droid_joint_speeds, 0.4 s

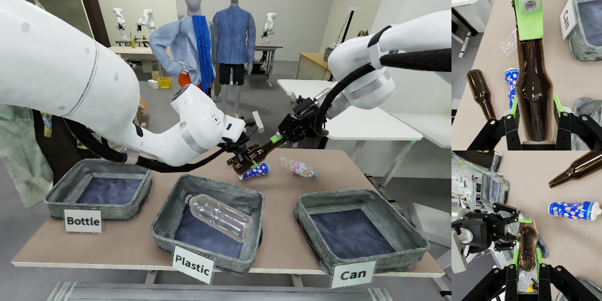R joints 27 2 -19 -116 53 106 -37, 524 -170 220, -10 75 -65, 34 -59 -73, 30. L joints -41 14 1 -115 -53 157 84, 513 -92 148, 21 -63 -75, -97 -21 -9, 55. Camera -37 5 575, 82 -1 -58, 1 -100 3

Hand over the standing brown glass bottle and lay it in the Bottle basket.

[0.01, -0.01, 0.00, -0.01, 0.01, 0.02, 0.01, 0.43, 0.01, 0.00, 0.00, 0.00, 0.00, 0.00, 0.00, 0.84]
